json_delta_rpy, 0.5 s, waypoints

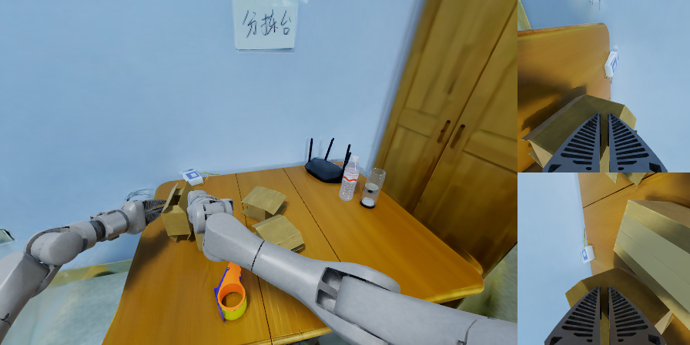R 663 272 152, 76 42 -49, -53 -3 -85, 11. L 653 384 150, 87 -30 -38, 41 3 91, 12. Base. Camera 48 24 652, 85 0 -52, 0 -100 -1

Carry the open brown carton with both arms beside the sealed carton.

{"right": {"position": {"x": -3.0, "y": 4.3, "z": -9.9}, "rotation": {"roll": -0.1, "pitch": -0.1, "yaw": 0.7}}, "left": {"position": {"x": -0.3, "y": -5.5, "z": -9.0}, "rotation": {"roll": 0.1, "pitch": -0.2, "yaw": -0.7}}, "base": {"forward": 0.0, "left": -0.1, "turn_left": 0.0}}
